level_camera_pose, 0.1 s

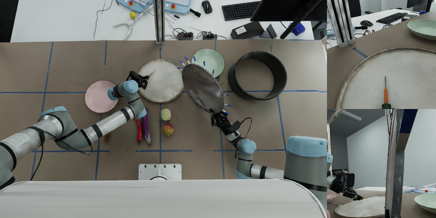R 293 1264 323, -62 -10 78, 77 11 63, 11. L -127 1333 567, 58 57 58, 70 0 -71, 15. Camera 1363, -1 97 25, 100 1 0
R573816331438490578577511563011 L468833392558557558570500429015

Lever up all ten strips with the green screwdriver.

R573816331438489578577511563000 L468833392558557558570500429000
